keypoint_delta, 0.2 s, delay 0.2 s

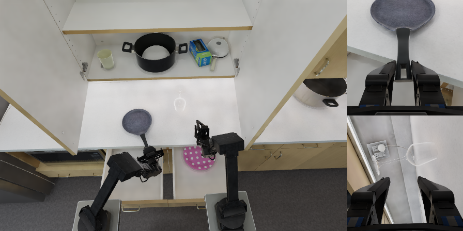R 133 1024 592, -16 22 96, -12 96 -24, 44. L -166 1099 473, -33 45 83, 93 1 37, 23. Camera 1179, -1 84 54, 100 1 0

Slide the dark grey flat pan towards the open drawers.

R476508533520492502477488501 L500507500461501485505501498
